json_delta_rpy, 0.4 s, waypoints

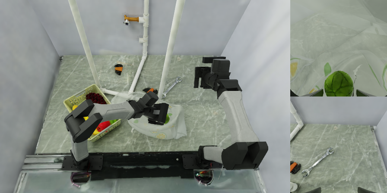R 337 -303 233, 75 1 -66, 2 -100 1, 74. L 227 -101 61, 0 -77 -63, -92 25 -31, 66. Camera -177 18 953, 52 -3 -86, -2 -100 3

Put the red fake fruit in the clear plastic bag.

{"right": {"position": {"x": 0.0, "y": 0.0, "z": -0.1}, "rotation": {"roll": 0.0, "pitch": 0.1, "yaw": 0.0}}, "left": {"position": {"x": -44.8, "y": 50.4, "z": 125.0}, "rotation": {"roll": 4.8, "pitch": 3.0, "yaw": 0.7}, "grip": 0.89}}
